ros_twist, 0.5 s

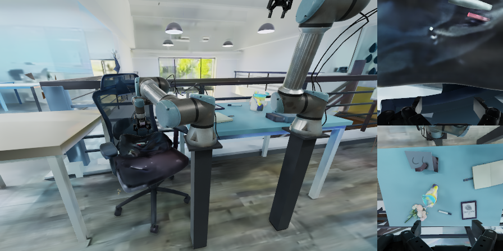R 350 -262 664, 29 -3 -96, 2 100 -3, 87. L 650 672 -186, 21 3 -98, -16 99 0, 88. Camera -661 506 350, 92 -18 -34, -19 -98 0

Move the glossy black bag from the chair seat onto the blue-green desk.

right_twist: {linear: {x: 0.000, y: 0.000, z: 0.000}, angular: {x: 0.00, y: 0.00, z: 0.00}}
right_gripper: {position: 0.088}
left_twist: {linear: {x: -0.003, y: -0.001, z: -0.056}, angular: {x: 0.00, y: 0.00, z: 0.00}}
left_gripper: {position: 0.088}
